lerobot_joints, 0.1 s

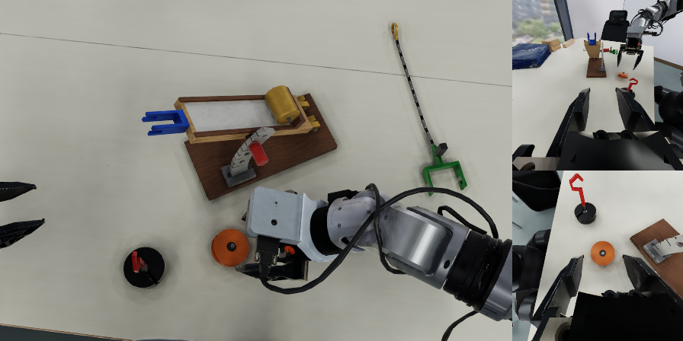R joints -60 -58 68 -22 50 30 29, 205 6 46, -4 74 -68, 100 2 -4, 57. L joints -44 95 -108 13 -112 -65 -78, 201 237 115, 46 -86 -24, -88 -48 2, 36. Camera 59 -22 681, 35 4 -94, 12 -99 0
{"right_j1.pos": -59.7, "right_j2.pos": -58.1, "right_j3.pos": 68.4, "right_j4.pos": -22.3, "right_j5.pos": 50.1, "right_j6.pos": 29.8, "right_j7.pos": 29.0, "right_grip.pos": 71, "left_j1.pos": -44.0, "left_j2.pos": 95.1, "left_j3.pos": -108.5, "left_j4.pos": 12.9, "left_j5.pos": -111.6, "left_j6.pos": -65.4, "left_j7.pos": -77.9, "left_grip.pos": 45}

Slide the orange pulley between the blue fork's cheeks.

{"right_j1.pos": -60.0, "right_j2.pos": -57.9, "right_j3.pos": 68.2, "right_j4.pos": -22.8, "right_j5.pos": 50.1, "right_j6.pos": 30.0, "right_j7.pos": 28.7, "right_grip.pos": 73, "left_j1.pos": -43.3, "left_j2.pos": 95.4, "left_j3.pos": -107.5, "left_j4.pos": 13.2, "left_j5.pos": -112.2, "left_j6.pos": -65.7, "left_j7.pos": -78.0, "left_grip.pos": 45}
